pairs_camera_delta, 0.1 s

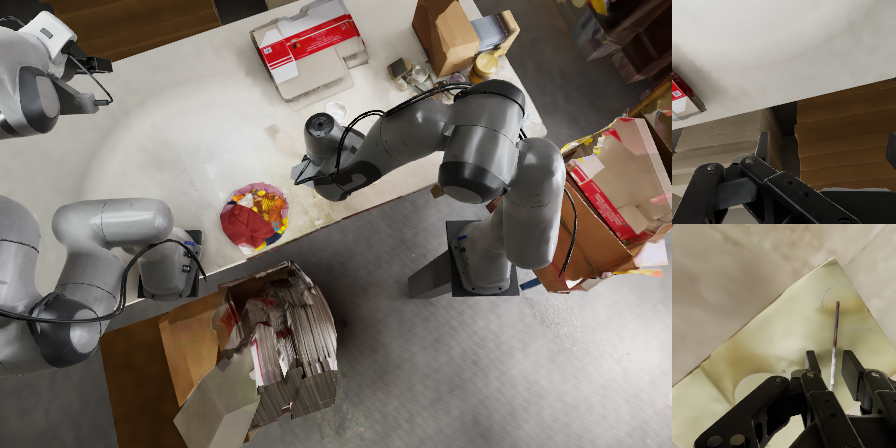R -40 -153 1306, 0 24 97, -91 -40 10, 24. L -569 -357 943, -3 -27 96, -100 4 -2, 88. Camera 1247, 1 -25 -97

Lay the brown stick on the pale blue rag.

R: position x=-6 y=+1 z=+11 rotation rx=-0.6 ry=-0.4 rz=-0.9 grip=+1
